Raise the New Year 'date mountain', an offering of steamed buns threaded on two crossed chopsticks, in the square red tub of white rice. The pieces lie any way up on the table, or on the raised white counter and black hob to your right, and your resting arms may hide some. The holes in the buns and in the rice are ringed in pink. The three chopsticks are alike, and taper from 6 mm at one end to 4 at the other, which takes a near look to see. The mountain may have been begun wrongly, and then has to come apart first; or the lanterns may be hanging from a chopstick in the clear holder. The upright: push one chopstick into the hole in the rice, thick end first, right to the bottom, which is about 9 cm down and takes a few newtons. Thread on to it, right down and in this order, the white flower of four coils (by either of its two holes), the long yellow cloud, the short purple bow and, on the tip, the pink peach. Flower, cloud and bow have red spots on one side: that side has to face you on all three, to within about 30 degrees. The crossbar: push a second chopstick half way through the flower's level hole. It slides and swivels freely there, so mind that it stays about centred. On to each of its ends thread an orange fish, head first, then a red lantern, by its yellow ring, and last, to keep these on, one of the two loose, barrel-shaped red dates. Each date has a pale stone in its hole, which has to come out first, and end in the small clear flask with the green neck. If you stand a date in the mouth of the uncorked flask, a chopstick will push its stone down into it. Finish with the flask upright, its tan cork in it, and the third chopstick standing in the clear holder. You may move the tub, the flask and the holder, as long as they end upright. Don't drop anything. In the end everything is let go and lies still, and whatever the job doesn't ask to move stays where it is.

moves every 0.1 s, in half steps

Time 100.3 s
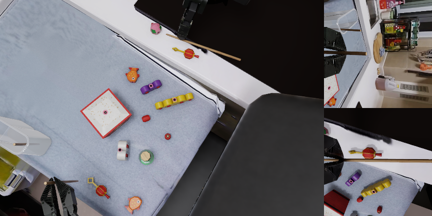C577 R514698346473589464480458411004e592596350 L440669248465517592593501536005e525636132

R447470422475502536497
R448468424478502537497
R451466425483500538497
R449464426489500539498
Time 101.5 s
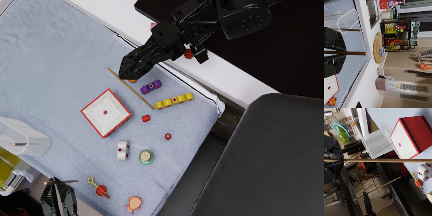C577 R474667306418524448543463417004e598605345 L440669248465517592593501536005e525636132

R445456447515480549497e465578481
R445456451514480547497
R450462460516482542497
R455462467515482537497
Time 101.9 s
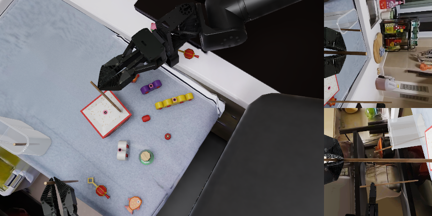C577 R464658297422504437562491422004e591618342 L440669248465517592593501536005e525636132

R467478480511488526497
R478496490506494515498
R491512493503496505498
R495516496
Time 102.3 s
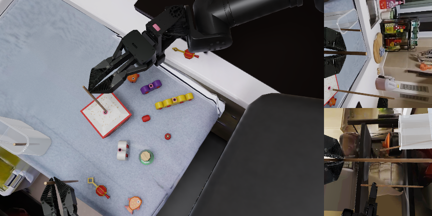C577 R460658295425500434566500425004e585623340 L440669248465517592593501536005e525636132

R499510498
R501506497
R502504496
R502504496
R502504496
R502504496
R502504496
R502502496
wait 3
R499504498
R499506498
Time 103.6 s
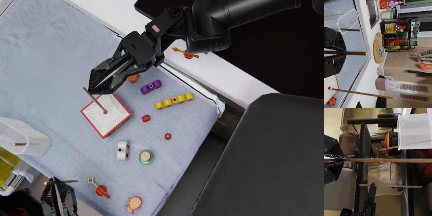C577 R460659295425500434566500425004e584624339 L440669248465517592593501536005e525636132

R499508498
R497510499
R497510499
R500510500
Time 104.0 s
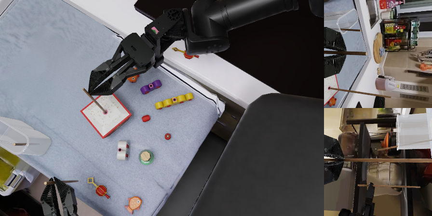C577 R459660294425500434566500425004e584625339 L440669248465517592593501536005e525636132

R500508500
R500508500
R500506500
R500508500
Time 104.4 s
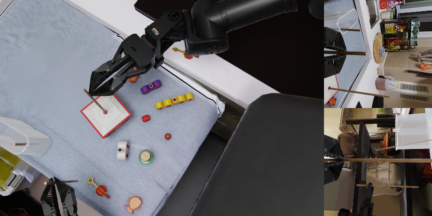C577 R460662294425500434566500425004e583625338 L440669248465517592593501536005e525636132

R500512500
R500514500
R500512500
R500512500
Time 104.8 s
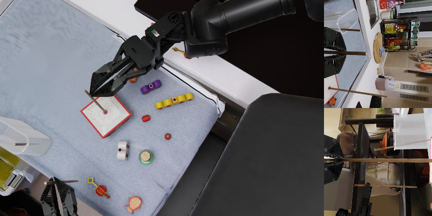C577 R459664294425500434566500425004e583627337 L440669248465517592593501536005e525636132

R500516500
R500514500
R500514500
R500516500
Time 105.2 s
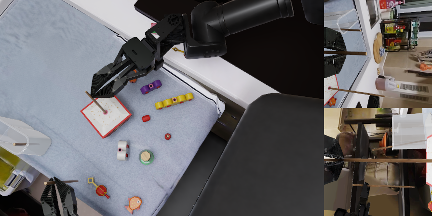C577 R459666294425499434566500425004e582628337 L440669248465517592593501536005e525636132

R500514500
R500514500
R500514500
R500512500
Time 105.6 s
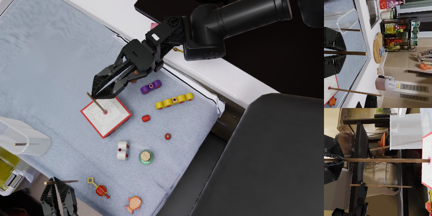C577 R459668294425499434566500425004e581629336 L440669248465517592593501536005e525636132

R500508500
R500504500
hold
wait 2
R500506500
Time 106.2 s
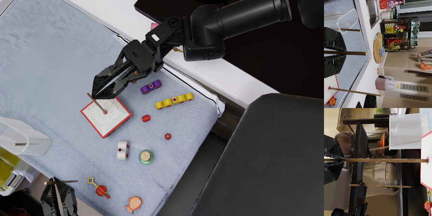C577 R459669294425500434566500425004e581630335 L440669248465517592593501536005e525636132

R500510500
R503520501
R503526501
R500536500
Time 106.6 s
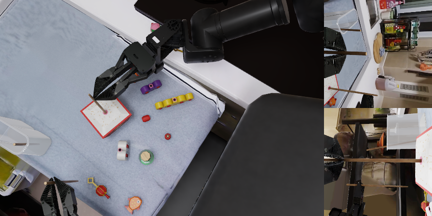C577 R460673294425499434566501425004e579632334 L440669248465517592593501536005e525636132

R500542500
R500542500
R503542501
R503536501
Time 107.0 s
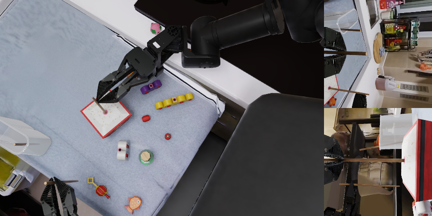C577 R460680295425499434566501425004e576636330 L440669248465517592593501536005e525636132

R500532500
R500524500
R502518499
R503512501
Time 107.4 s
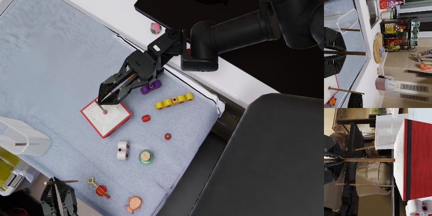C577 R460684294425499434566501425004e574638328 L440669248465517592593501536005e525636132

R501510502
R501510502
R503510501
R503510501
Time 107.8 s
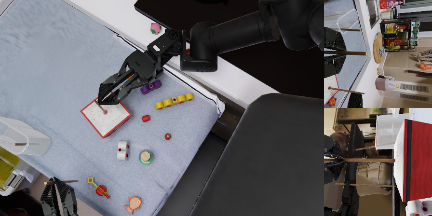C577 R460684294425499434566501425004e574638327 L440669248465517592593501536005e525636132

R503510501
R503510501
R503510501
R503510501
R503510501
R503510501500500500527
R503510501500500500527
R501506502501502497522
R498498501500502500509
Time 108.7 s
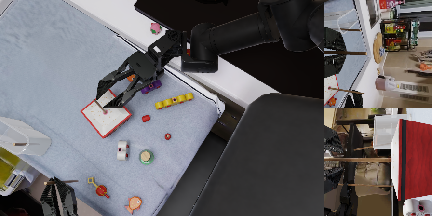C577 R460685294425499434566501425028e574639327 L440669248465517592593501536005e525636132

hold
hold
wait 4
R512500512
R522500522
